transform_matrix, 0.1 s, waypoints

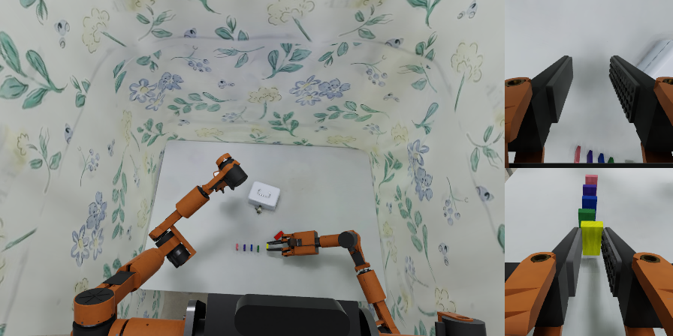R 328 -5 50, -1 85 -53, 100 3 3, 17. L 533 184 133, 12 5 -99, 36 -93 0, 34. Camera 38 51 1327, 45 3 -89, 6 -100 0
right matrix: -0.039 0.999 -0.011 0.328 0.525 0.029 0.850 -0.005 0.850 0.027 -0.526 0.050; gripper: 0.017
left matrix: 0.924 0.362 0.120 0.533 0.359 -0.932 0.047 0.184 0.129 0.000 -0.992 0.133; gripper: 0.034

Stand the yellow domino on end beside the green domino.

right matrix: 0.003 1.000 -0.006 0.324 0.504 0.004 0.864 -0.003 0.864 -0.006 -0.504 0.036; gripper: 0.004
left matrix: 0.923 0.362 0.134 0.533 0.359 -0.932 0.041 0.183 0.140 0.010 -0.990 0.133; gripper: 0.035
